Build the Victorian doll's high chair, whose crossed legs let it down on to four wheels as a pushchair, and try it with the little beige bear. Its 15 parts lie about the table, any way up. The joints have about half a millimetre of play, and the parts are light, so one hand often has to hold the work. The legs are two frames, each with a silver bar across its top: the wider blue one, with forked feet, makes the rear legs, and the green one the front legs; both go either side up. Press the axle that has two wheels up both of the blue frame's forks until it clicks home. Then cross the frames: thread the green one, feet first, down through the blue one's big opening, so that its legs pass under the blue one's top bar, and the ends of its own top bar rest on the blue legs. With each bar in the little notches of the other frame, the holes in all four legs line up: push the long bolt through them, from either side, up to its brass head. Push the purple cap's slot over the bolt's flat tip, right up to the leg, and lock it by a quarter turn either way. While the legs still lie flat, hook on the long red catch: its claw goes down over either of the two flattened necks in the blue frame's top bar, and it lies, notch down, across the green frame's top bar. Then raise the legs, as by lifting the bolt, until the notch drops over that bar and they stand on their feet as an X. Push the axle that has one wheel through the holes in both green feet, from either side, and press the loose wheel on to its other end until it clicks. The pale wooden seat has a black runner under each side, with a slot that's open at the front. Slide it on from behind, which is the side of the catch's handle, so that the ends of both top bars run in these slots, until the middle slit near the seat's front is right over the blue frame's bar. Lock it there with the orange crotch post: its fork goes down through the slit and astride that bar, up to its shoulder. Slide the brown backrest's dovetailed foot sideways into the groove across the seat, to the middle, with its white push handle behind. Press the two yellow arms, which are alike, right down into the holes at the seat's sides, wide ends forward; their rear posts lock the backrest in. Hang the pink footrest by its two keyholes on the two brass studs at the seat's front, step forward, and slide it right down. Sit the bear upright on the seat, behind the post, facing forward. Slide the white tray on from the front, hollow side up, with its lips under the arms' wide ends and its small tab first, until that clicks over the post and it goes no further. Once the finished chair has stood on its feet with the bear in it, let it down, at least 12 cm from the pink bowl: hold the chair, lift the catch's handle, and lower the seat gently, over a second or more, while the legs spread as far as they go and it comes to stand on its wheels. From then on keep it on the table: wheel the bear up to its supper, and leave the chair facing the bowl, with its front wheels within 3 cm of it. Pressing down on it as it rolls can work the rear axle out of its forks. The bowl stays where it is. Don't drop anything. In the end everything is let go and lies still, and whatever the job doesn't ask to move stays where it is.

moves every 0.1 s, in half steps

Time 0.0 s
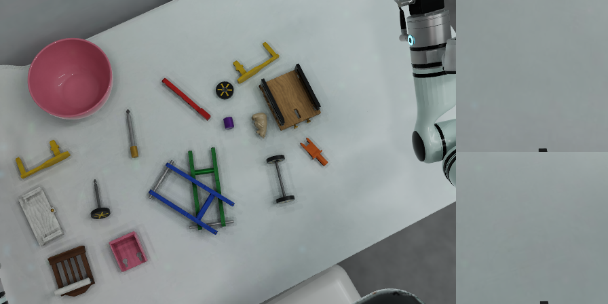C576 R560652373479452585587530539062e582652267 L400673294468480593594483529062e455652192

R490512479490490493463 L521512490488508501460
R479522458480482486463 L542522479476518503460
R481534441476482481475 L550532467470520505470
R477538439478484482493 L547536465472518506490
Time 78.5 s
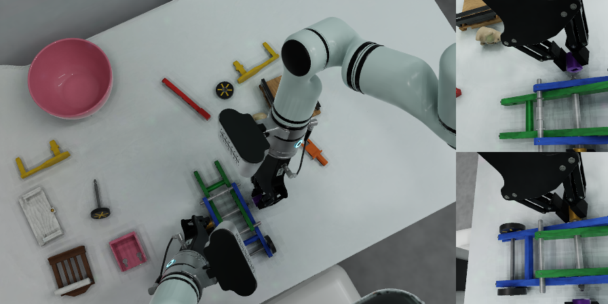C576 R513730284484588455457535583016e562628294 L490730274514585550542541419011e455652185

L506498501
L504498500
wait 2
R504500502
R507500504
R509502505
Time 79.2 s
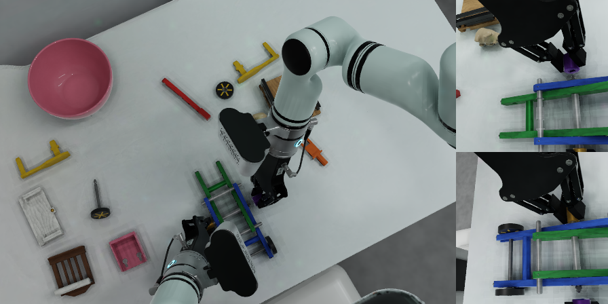C576 R513730285484588456457534583016e562628294 L490730274514585550542541419011e455652185

R511502505
R509502505
R506500501
hold
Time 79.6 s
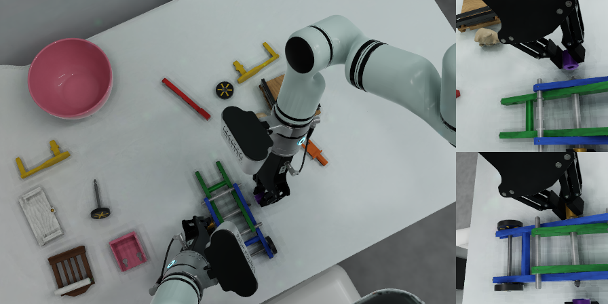C576 R514730285484588455457534583016e562628294 L490730274514585550542541419011e455652185

hold
R504502502
hold
hold
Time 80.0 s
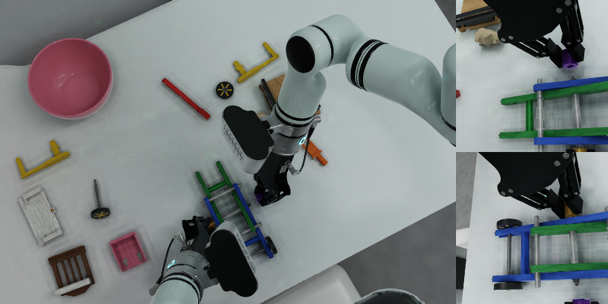C576 R514730285484588456457534584016e562628294 L490730274514585550542541419011e455652185

hold
hold
R501500498
R500502496
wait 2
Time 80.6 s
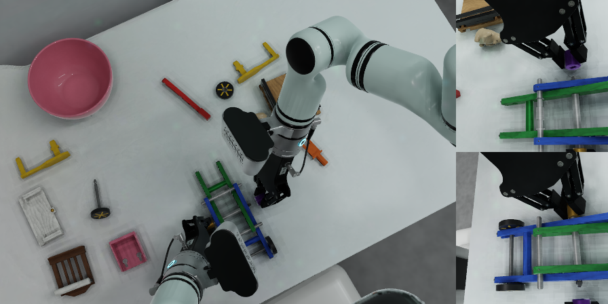C576 R514730285484588455457535583016e562629294 L491730274514585550542541419011e455652185

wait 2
R496500500
R490498497
R485498495
R483498494
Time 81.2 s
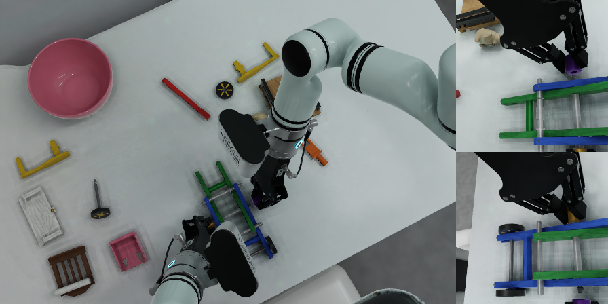C576 R513730284484588455457535583016e562629294 L491730274514585550542541419011e455652185

R490498497
R496498500
hold
hold
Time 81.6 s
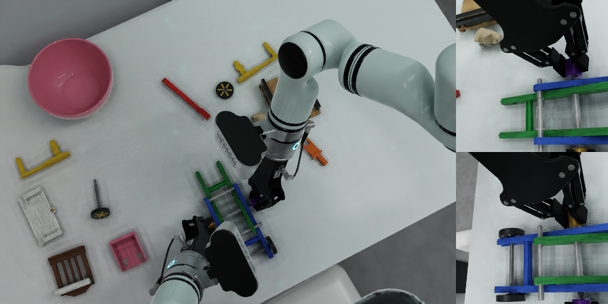C576 R512730283484588455457535583016e561629294 L490730274514585550542541419011e455652185

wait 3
R494500499
R488500496
R489500495
R491500495
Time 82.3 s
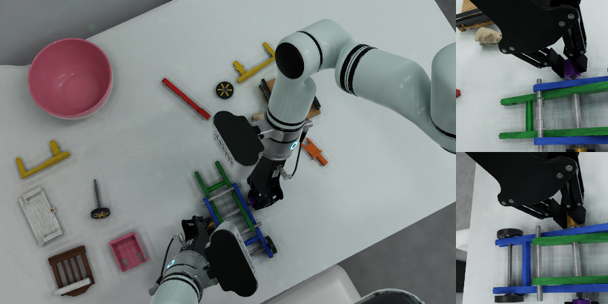C576 R511730284485588456457534584016e560628293 L490730274514585550542541419011e455652185

R492498494
R492498494
R492498494
R492498494
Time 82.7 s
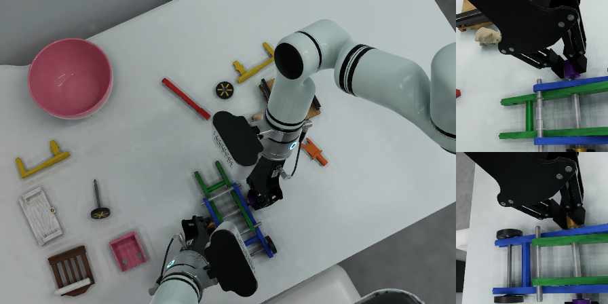C576 R511730284485589456457534584016e560628293 L490730274514585550542541419011e455652185

R494498495
R494500495
R494498495
R494498495
R494498495
R494498495
R494498495
R494498495
R494498495498500499490 L500500500504500502490
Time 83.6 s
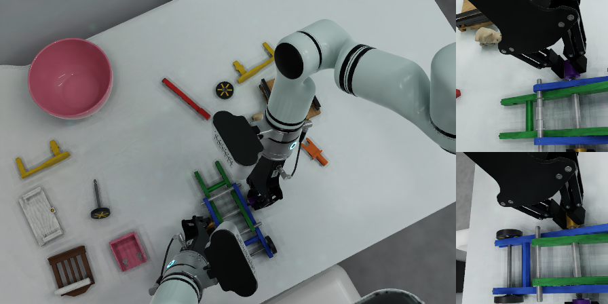C576 R511730284485588456457534584016e558628293 L490730274514585550542541419011e456652185

R494498495495500497490 L500500500505500503490
R494498495492500498490 L502500501507500504490
R494498495492502498490 L502500501507500504490
R494498495500502500490 L502500501500500500490e496498503
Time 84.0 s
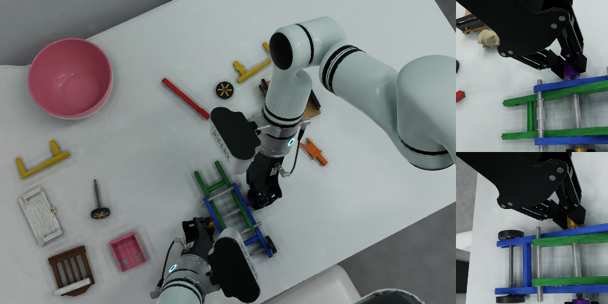C576 R511730284486587453458538582016e551628289 L490730274512584554541545421011e458652182

R494498495505500503490 L503500499494498495490e477494522
R496500494507498508490 L503500499493504496490
R496500494507500508490 L503500499493502496490
R496500495508498506490 L504500502493500496490
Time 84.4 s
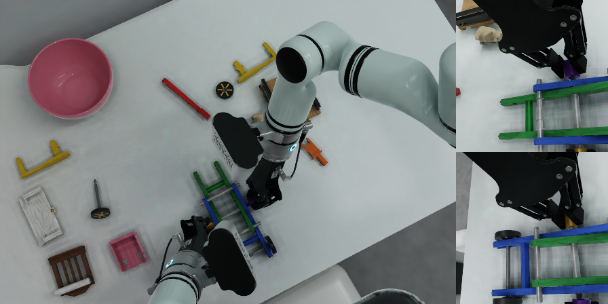C576 R511730284484589458458532585016e563628295 L490730274514586549543539419011e453651187

R496500495508498506490 L504500502493500496490e476490530
R496500495520500513490 L504500502484502492490e461482554
R496500495531500518490 L504500500475504487490
R495500497536496523490 L504500500471502485490
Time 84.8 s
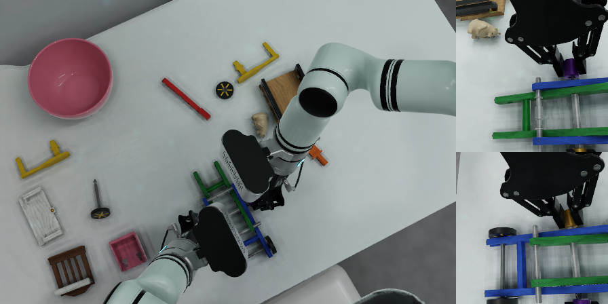C576 R511730284477594474456514589016e575626298 L490730274520591537545525414011e448648197

R495500497537496521490 L504500500471502485490
R495498497537496521490 L504500500470502485490
R494494495536494523490 L503500499470500485490
R492494494536496523490e564554454 L503500499471500485490
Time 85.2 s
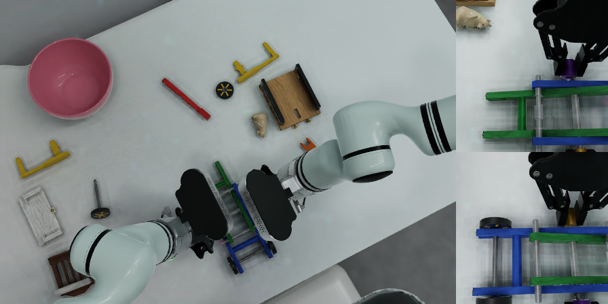C576 R511730285464593499456484588016e586628296 L491730273531593517546501411011e445643211

R493496492536498523490e567570431 L503500499471500485490e499464573
R495496493535500520490 L503500499469500486490e509462579
R494496490533498519490 L500500500471500487490
R494496490532498521490 L500500500471500487490
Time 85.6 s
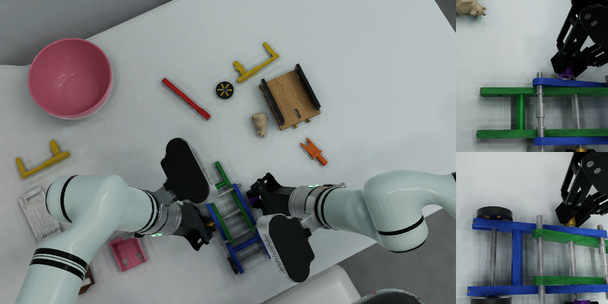C576 R510730286452585522459456580016e597640281 L491730273541591498544478413011e448637225

R495496488534500522490e555556373 L501500498469500486490
R499498488512500508490e528528431 L503500499488500496490
R503502486488502496490 L503502499506498505490e474510476
R499494502489500499490 L500502500509500505490
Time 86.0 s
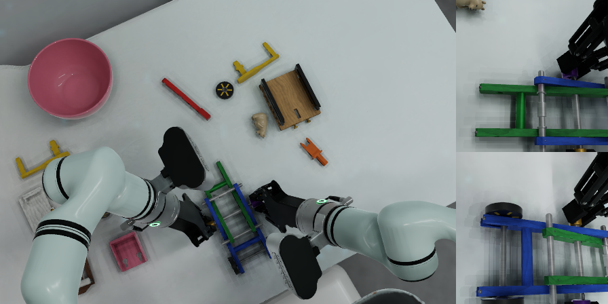C576 R511731285450582527461451578016e603645270 L491730273543590493544472415011e452633232

R500492504
R502494505
R504496505 L496502500
R503498504 L496502500
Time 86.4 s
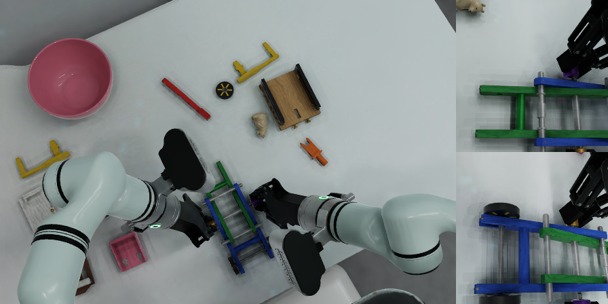C576 R511730285448582526461451578016e603644272 L492730273543590493544473415011e450634230

R503498504 L496502500
R503500504 L496502500
R503500504
R503500504
R503500504
R503500504
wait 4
R503500499488500492490 L498500499511500505490
R504500497476500486490 L498500499521500511490
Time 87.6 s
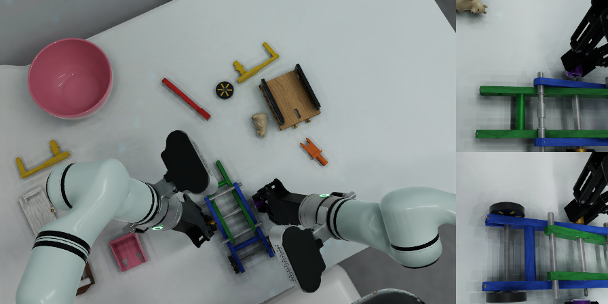C576 R513730284452585521460457581016e602641277 L491730274540592498545478414011e448635227

R495494504473498486490 L499502497526502511490
R495494504473496486490 L497502496526502511490
R498496508471498485490 L497500496525500513490
R498494508471498485490 L497500496525500513490
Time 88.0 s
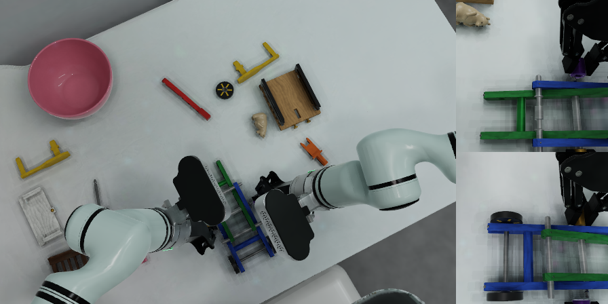C576 R513730284461592501455480587016e592631292 L491730274532594515546499411011e442639216

R497496510474500485490 L497500496525502513490
R496498507472500484490e447462534 L497500496523502512490
R495498506471500485490e450478519 L499500497523502512490e494514454
R494496504470504485490 L500500496523500512490
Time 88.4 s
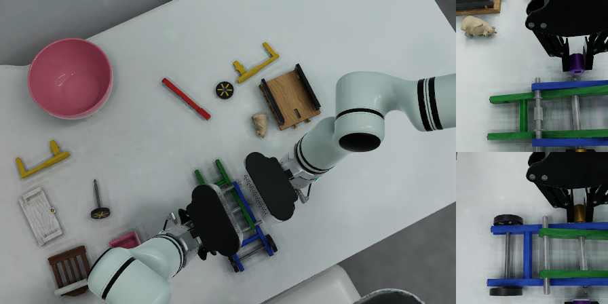C576 R513730284472594481453504588016e582624299 L491730275523592531545519413011e441643206

R495498502470502485490 L500500496523500512490
R493498501470502485490 L503502495524500510490
R496498500468504484490 L505502494524500510490
R495496497468502484490 L506502492524500510490
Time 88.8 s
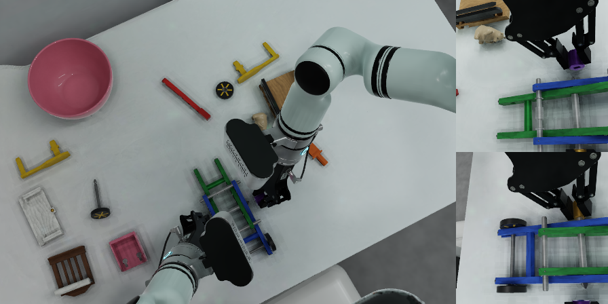C576 R514730285483590461455528585016e569626297 L490730275515586548542539418011e444647196

R495498497482502491490 L506500492512500506490
R492498494495504497490 L506502492
R497500496 L505502496
L504500497
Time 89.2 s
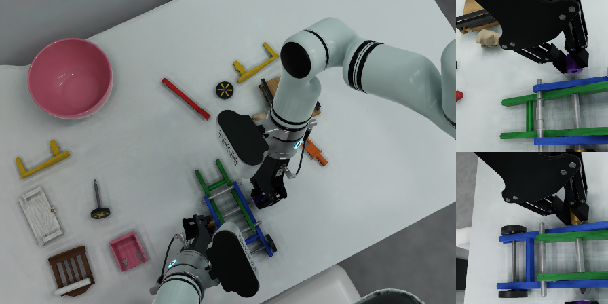C576 R513729284484589456457534584016e562627295 L490730275513585551541542419011e447648192

L502500496
L502502496
L502502496
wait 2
L501500498498500499514
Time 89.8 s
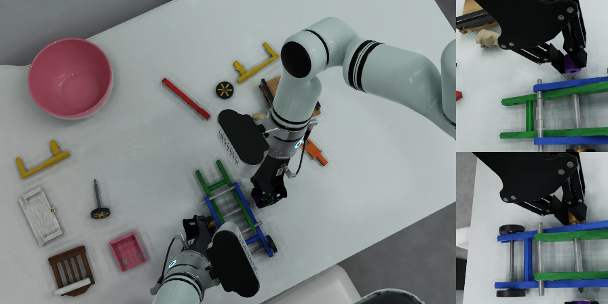C576 R513729284484589457457533584016e562627295 L491730274513585551542542419012e447648192

L501500498498500499506
hold
L498498504
L498498504
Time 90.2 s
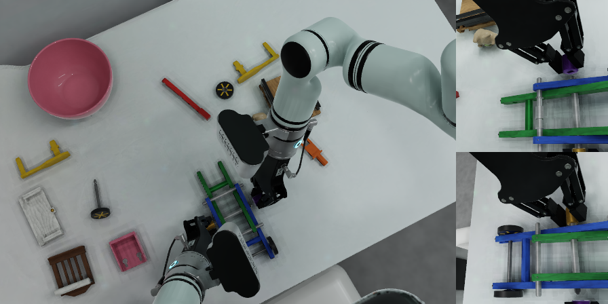C576 R513729284484589457457533584016e562627295 L491730274514585550542541419017e446648192

hold
hold
L496500498
L491500495
L493500496
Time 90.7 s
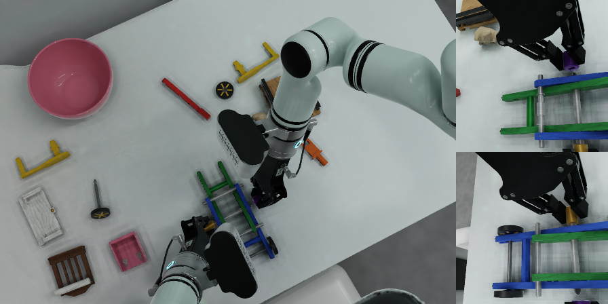C576 R513729284484589457457533584016e562627295 L490730274513585550541541419017e446648191

hold
L503498499501500498483
L502498501501500498483
L500500500500500500490
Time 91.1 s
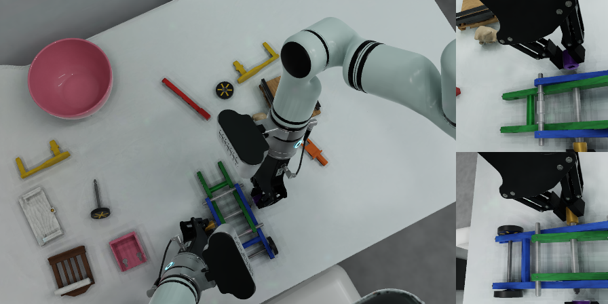C576 R513729284484589457457533584016e562627295 L489730273514585550542541419011e446648191

L502500501500500500490
L502500501500500500490
L504500502
L505500503
L507500504
L507500504
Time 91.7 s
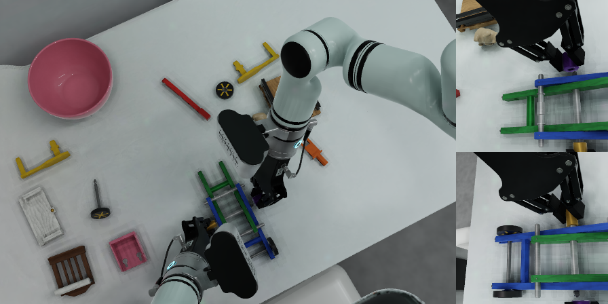C576 R513729284484589456457533584016e562627295 L490730274514585550542541419011e446648191

L505500503
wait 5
R504500502
R506500501
R507498499500504500490
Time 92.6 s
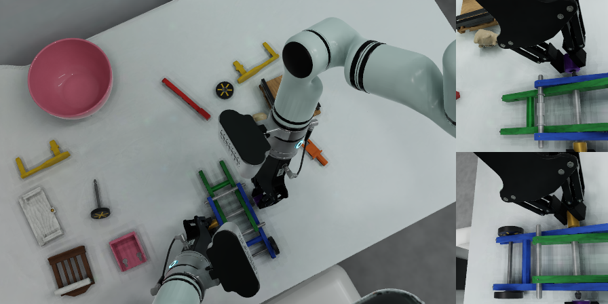C576 R513729284484589456457534584016e563627295 L491730274514585550542541419011e446648192

R506498496
R507500499
hold
hold
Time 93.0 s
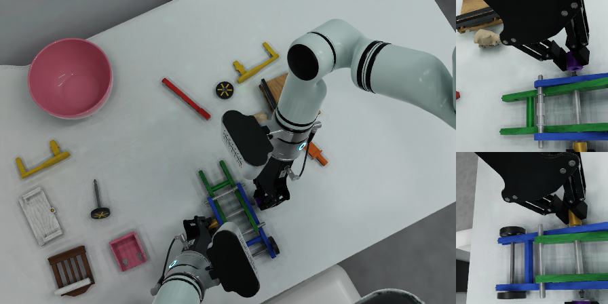C576 R514729284483589457458534584016e565627296 L491730274514585550542541419011e446648192

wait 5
R496500500
R492500498
R488500496
R489500495
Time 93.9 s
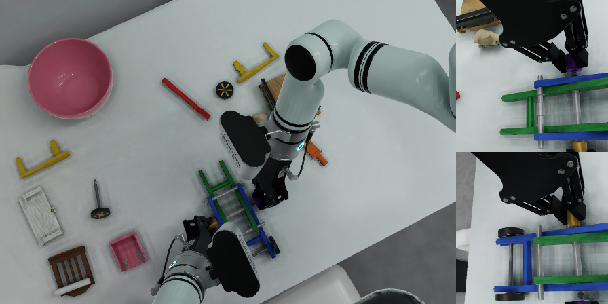C576 R513730284484589457458533585016e564627296 L491730274514585550542541419011e446648192

R493498496
R494498499
R496498500
hold
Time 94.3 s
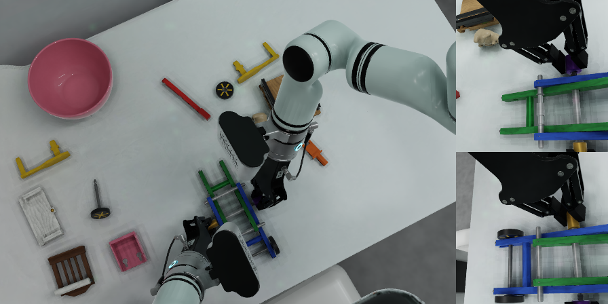C576 R513730284484589457458533585016e564627296 L491730274514585550542541419011e446648192

R496498498
R496498498
hold
R495498497504500502490
R495500497507500504490
R499502497496500498490
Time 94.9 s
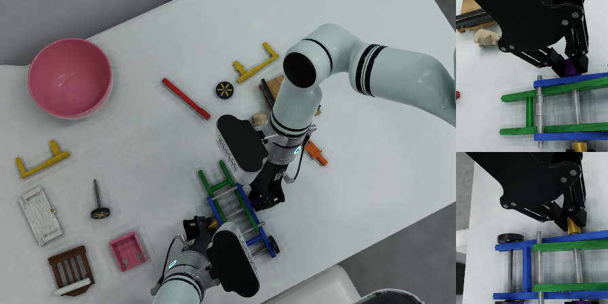C576 R512729283483589458458532585016e565627296 L491730274514585550542541419011e446648192

R497500496484500492490
R493500496493502496490
R489500495506504501490
R497500496507500504490
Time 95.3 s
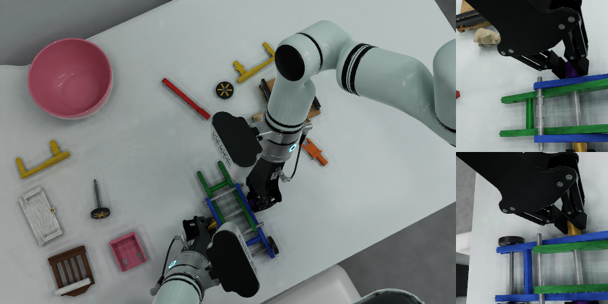C576 R511729283484588456459535584016e561627294 L491730274513585550541541419011e446648192

hold
hold
hold
hold
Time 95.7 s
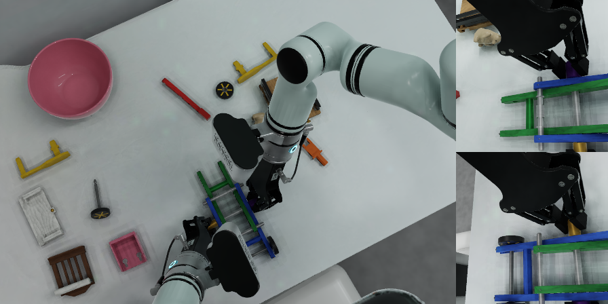C576 R511729283484589457459534584016e563627295 L491730274513585550542541419011e446648192

R498500499504500502490 L500500500496500498490
R498500499507500504490 L500500500493500496490
R497500501512498506490 L500498500491500495490
R497500501516500508490 L500498500488500494490
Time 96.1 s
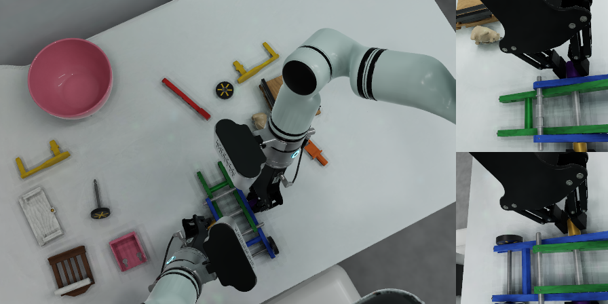C576 R511729283482591462458528586016e568626297 L491730274516588546543536417011e445647196

R497500501524500514490 L500500500480500490490
R499500502533498519490 L500500500475500487490
R499500502537498521490 L500498500473500486490
R498498499535496520490 L500498500473500486490
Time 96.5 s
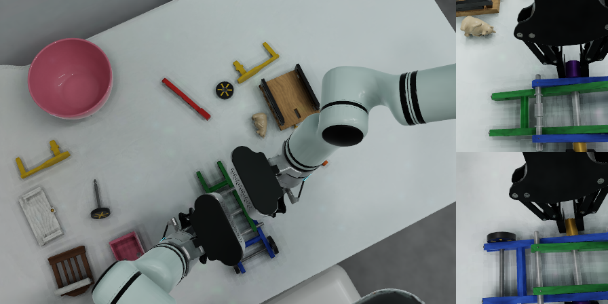C576 R510730283471594483458503591016e579623299 L491730274524592531545517412011e441642206

R498498499535496520490 L503498499471500485490
R501498498536496518490e565552461 L503498499471500485490
R502500496536496518490e574576439 L503498499471500485490
R502500496533502519490 L504498497471500485490
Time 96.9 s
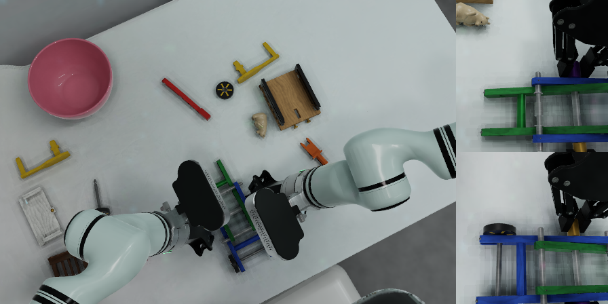C576 R510729284461592504457478587016e589630294 L491730274532594515545499411011e441638216

R502500496533500519490 L505498496471500487490
R503500495532500516490 L505498494469498486490
R504500493532502516490 L505498494469500486490
R504500493531502518490e555552373 L505498494469500486490
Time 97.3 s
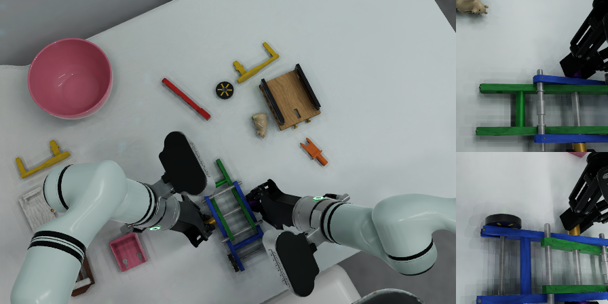C576 R510729284448581528461449576016e600643276 L491730274542590494544474414011e448633229

R504500493512502508490e531524430 L505500494487500495490
R505500494488504496490 L505500494503498504490
R503498499488500496490 L502500496506500501490
R504498502
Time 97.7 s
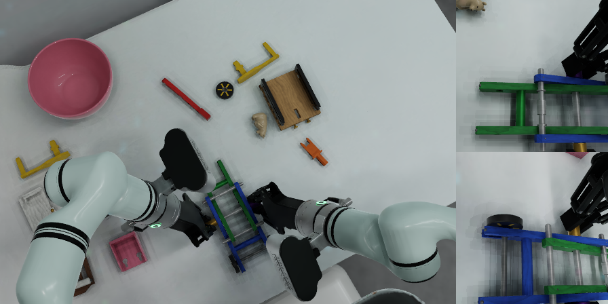C576 R510729284448581527462450578016e603645271 L491730273542591493544473414011e450633231

R504498502e509502487
R505500503e508504484
R506500501
R504500500 Le492494503
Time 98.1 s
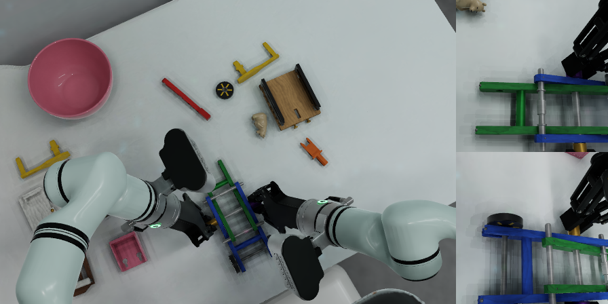C576 R510729284448581527462450577016e604645270 L491730273542590494544473414011e450633231

Le492492503
hold
hold
hold
R505500503
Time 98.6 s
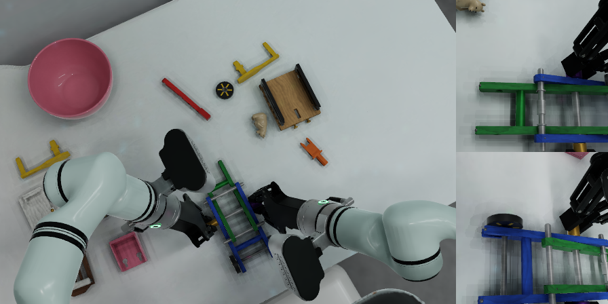C576 R511729284448581527462450578016e604645270 L492730273543590493544473415011e450632231

R509500505
R506500505
R504500505
R504500505 L496500498
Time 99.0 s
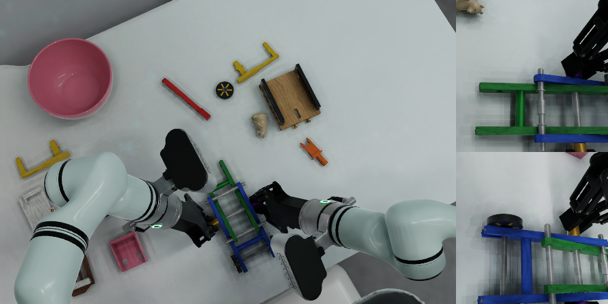C576 R511729284447581526462450578016e605645270 L492730273543590493544473414011e450632232

R504500505 L496500498
R504502505 L496502500
R504502505 L496502498
R504502505
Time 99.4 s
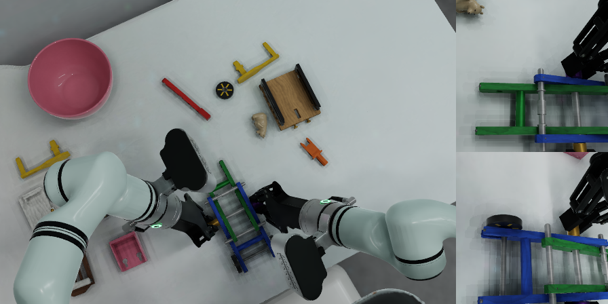C576 R511729284447581526462450578016e605644270 L492730273543590493544473414011e449632232

R504502505
R503502504
R503502504
R503502504
R503502504
R503502504
R503502504501502498514 L496500498501500503514
R503502504501502498508 L496500498501500503508
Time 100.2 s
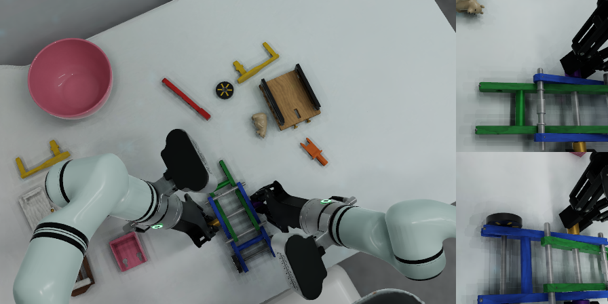C576 R513730285449582528462450578021e605644270 L491730273542591493544473414016e449632231

R501500503500500500506 L496502500500502500506
R484492487497496505500 L512496506
R489494490 L513496505
R492496494 L512496504
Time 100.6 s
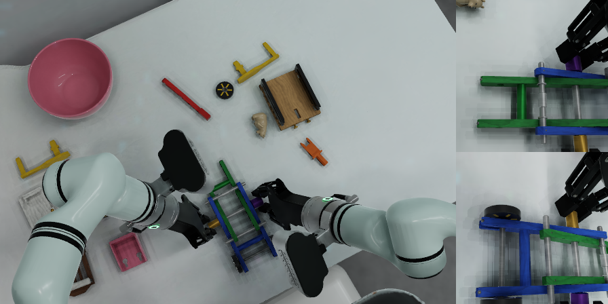C576 R513730285449581527462450578024e605644270 L491730273542591493544473414020e449632231

R494498495 L504500502
R496498498
R508484493 L495486502
R519470489 L489472504
